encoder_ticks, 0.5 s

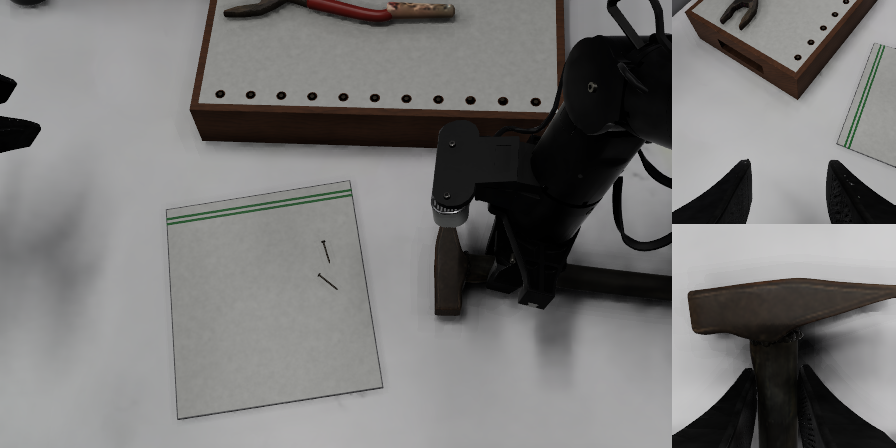R joints 30 123 -77 22 51 -69, 308 -50 24, -15 28 -95, 98 -8 -18, 21. L joints 25 97 -60 -52 58 112, 364 323 154, 43 -52 -74, -82 -57 -6, 39. Camera 3 3 707, 44 11 -89, 7 -99 -9
2392,3450,1168,2298,2632,1258,21,2335,3153,1369,1455,2707,3327,39

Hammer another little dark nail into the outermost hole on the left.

2393,3464,1168,2307,2651,1259,0,2335,3153,1369,1455,2707,3327,40
